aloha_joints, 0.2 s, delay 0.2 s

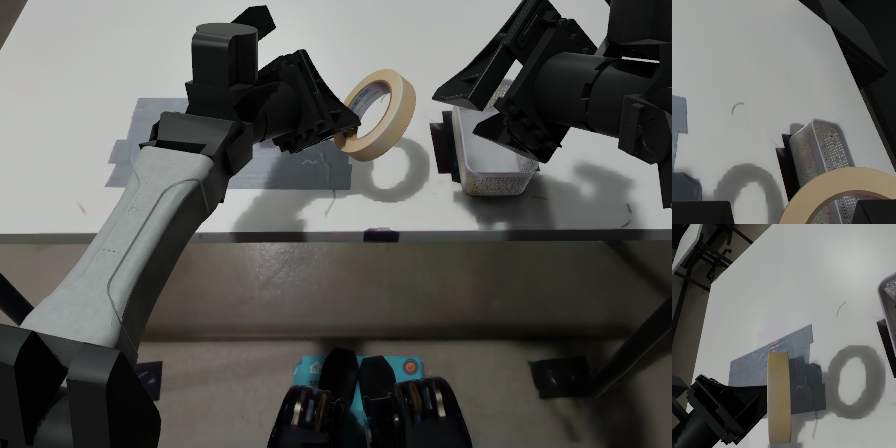R joints 8 106 119 -43 -19 42, 480 -95 222, 76 45 -47, -2 -71 -70, 63. L joints -13 128 123 -20 25 -36, 575 20 114, 70 -60 -39, -22 -70 68, 19. Camera 73 21 611, 58 2 -81, 0 -100 -2
[-0.229, 2.240, 2.142, -0.352, 0.443, -0.627, 0.26, 0.146, 1.853, 2.075, -0.745, -0.337, 0.731, 0.85]

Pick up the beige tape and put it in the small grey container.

[-0.232, 2.241, 2.154, -0.353, 0.442, -0.627, 0.10, 0.146, 1.854, 2.076, -0.745, -0.337, 0.731, 0.84]
